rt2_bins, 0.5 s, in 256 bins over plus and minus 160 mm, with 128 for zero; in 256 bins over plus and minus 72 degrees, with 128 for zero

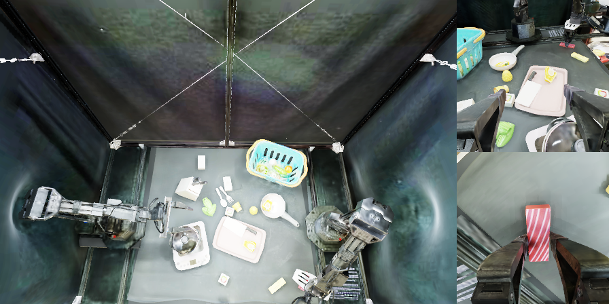R -222 -342 17, 2 -1 -100, 53 85 0, 24. L 0 145 211, -4 -98 -19, -100 5 -3, 68. Camera -198 13 1262, 43 -2 -90, 1 -100 2

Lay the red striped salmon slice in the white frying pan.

0 179 145 172 128 128 131 209 128 128 128 128 128 128 0
